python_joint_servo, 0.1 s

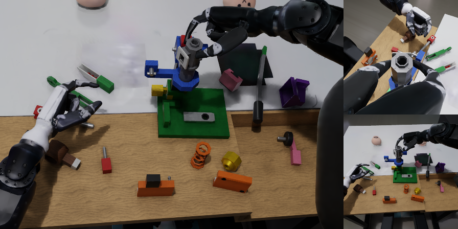R joints -93 -35 89 22 68 8 16, 515 33 281, -38 72 -59, 88 48 2, 31, tips -3 93 169, -4 143 186, -16 93 120, -33 96 122, -55 97 120. L joints -21 45 -23 4 -38 -5 -1, 489 220 158, 19 -98 -2, 97 18 15, 32, tips 0 110 159, 0 164 168, 8 104 106, 27 105 107, 46 109 110. Camera 3 195 849, 53 -16 -83, -9 -99 13
right.servo_j([-1.627, -0.604, 1.559, 0.382, 1.195, 0.131, 0.287])
right.gripper.move(0.031)
right.move_thumb(-0.003, 0.093, 0.169)
right.move_index(-0.004, 0.143, 0.186)
right.move_middle(-0.016, 0.093, 0.120)
right.move_ring(-0.033, 0.096, 0.122)
right.move_little(-0.055, 0.097, 0.120)
left.servo_j([-0.367, 0.784, -0.406, 0.063, -0.671, -0.087, -0.014])
left.gripper.move(0.032)
left.move_thumb(0.000, 0.110, 0.159)
left.move_index(0.000, 0.164, 0.168)
left.move_middle(0.008, 0.104, 0.106)
left.move_ring(0.027, 0.105, 0.107)
left.move_little(0.046, 0.109, 0.110)

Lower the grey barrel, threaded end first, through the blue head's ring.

right.servo_j([-1.625, -0.601, 1.564, 0.389, 1.189, 0.123, 0.297])
right.gripper.move(0.000)
right.move_index(-0.004, 0.143, 0.185)
left.servo_j([-0.375, 0.794, -0.403, 0.064, -0.690, -0.074, -0.026])
left.gripper.move(0.037)
left.move_thumb(0.000, 0.110, 0.158)
